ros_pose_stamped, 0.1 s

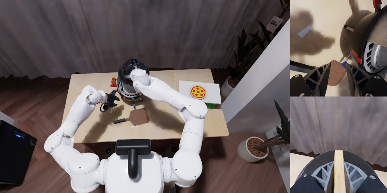R 638 21 338, 84 22 -50, 25 -97 0, 16. L 487 138 130, 25 -45 -86, 70 -53 48, 27. Camera -100 -43 1224, 50 -1 -87, -3 -100 -1
right_pose: {position: {x: 0.6378, y: 0.0206, z: 0.3377}, orientation: {x: -0.860, y: -0.107, z: -0.495, w: 0.064}}
right_gripper: {position: 0.0160}
left_pose: {position: {x: 0.4870, y: 0.1380, z: 0.1303}, orientation: {x: 0.874, y: 0.407, z: 0.019, w: 0.264}}
left_gripper: {position: 0.0275}

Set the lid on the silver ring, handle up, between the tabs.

right_pose: {position: {x: 0.6325, y: 0.0404, z: 0.2983}, orientation: {x: -0.857, y: -0.125, z: -0.494, w: 0.074}}
right_gripper: {position: 0.0000}
left_pose: {position: {x: 0.4870, y: 0.1379, z: 0.1302}, orientation: {x: 0.875, y: 0.407, z: 0.019, w: 0.263}}
left_gripper: {position: 0.0269}
